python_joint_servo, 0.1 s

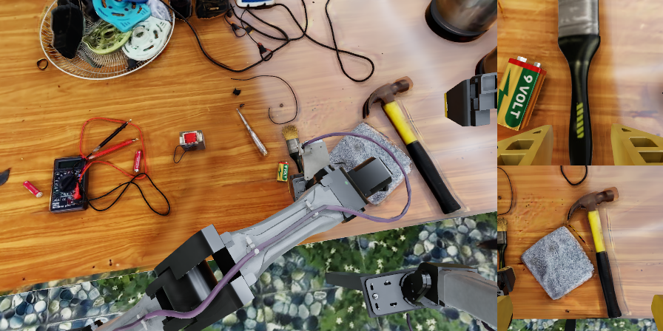R joints -12 78 99 -83 -6 -11, 277 -355 306, 47 0 -88, 0 -100 0, 93. L joints -68 141 118 -57 -28 -68, 268 -134 22, 50 4 -87, 5 -100 -1, 36. Camera 101 27 699, 31 -5 -95, -16 -99 0
right.servo_j([-0.217, 1.353, 1.723, -1.456, -0.102, -0.194])
right.gripper.move(0.093)
left.servo_j([-1.184, 2.463, 2.058, -0.987, -0.495, -1.185])
left.gripper.move(0.036)

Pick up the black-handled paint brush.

left.servo_j([-1.175, 2.466, 2.025, -0.943, -0.483, -1.159])
